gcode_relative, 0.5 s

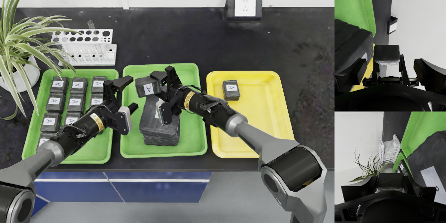R 456 50 180, 60 72 -34, -35 -15 -93, 53. L 411 124 196, 77 -59 -25, 36 7 93, 84. Camera -25 6 896, 48 1 -88, 2 -100 -1

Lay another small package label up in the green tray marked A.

T1 G91 G1 X0.2 Y0.4 Z-0.2 A0.0 B-0.1 C0.0 S11.8
T2 G91 G1 X-0.2 Y-0.4 Z0.1 A0.0 B-0.3 C-0.1 S85.2
